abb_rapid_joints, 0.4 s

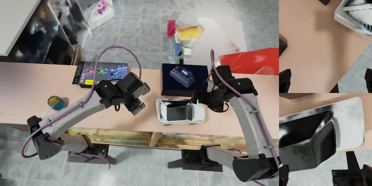R joints 9 73 77 -83 -7 20, 221 -251 238, 17 15 -97, -16 -97 -18, 89. L joints -50 80 78 -61 -3 3, 221 63 241, 34 -32 -88, -77 -63 -7, 90. Camera -86 30 909, 46 2 -89, 6 -100 1
T_ROB_R: MoveAbsJ [9.3,72.9,77.1,-83.2,-7.0,20.4], vmax, fine, tool0;
T_ROB_R: g_MoveTo 88.5;
T_ROB_L: MoveAbsJ [-50.0,79.7,77.9,-60.7,-3.3,2.5], vmax, fine, tool0;
T_ROB_L: g_MoveTo 89.6;

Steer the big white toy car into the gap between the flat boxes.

T_ROB_R: MoveAbsJ [-0.1,72.2,86.2,-79.8,-6.4,4.8], vmax, fine, tool0;
T_ROB_R: g_MoveTo 89.3;
T_ROB_L: MoveAbsJ [-56.1,86.8,82.2,-55.1,-4.1,6.3], vmax, fine, tool0;
